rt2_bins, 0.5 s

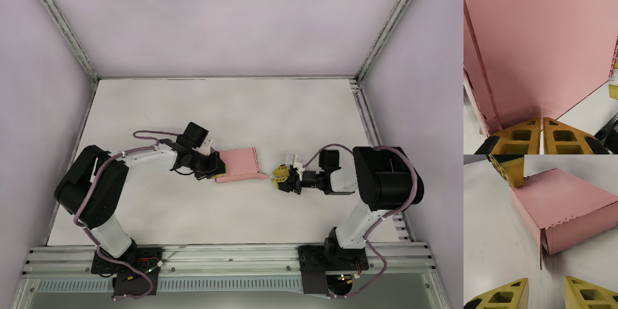R 259 -156 35, 23 92 -31, 95 -28 -13, 24. L 268 21 52, 3 -65 -76, 4 -76 65, 0. Camera -112 -3 852, 49 -1 -87, -1 -100 0

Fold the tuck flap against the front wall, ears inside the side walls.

0 130 138 125 123 126 126 189 128 128 128 128 128 128 255
